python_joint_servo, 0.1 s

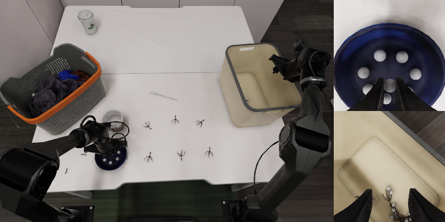R joints -21 119 -119 -2 65 21, 494 -501 256, 46 -18 -87, -64 -75 -18, 39. L joints -22 104 -47 -1 39 -29, 251 202 42, -2 1 -100, 13 -99 -1, 13. Camera -2 -2 866, 48 -5 -88, -3 -100 3
right.servo_j([-0.373, 2.075, -2.076, -0.032, 1.127, 0.369])
right.gripper.move(0.039)
left.servo_j([-0.380, 1.814, -0.818, -0.014, 0.685, -0.504])
left.gripper.move(0.013)

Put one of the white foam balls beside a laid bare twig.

right.gripper.move(0.040)
left.servo_j([-0.389, 1.796, -0.835, -0.011, 0.724, -0.517])
left.gripper.move(0.007)
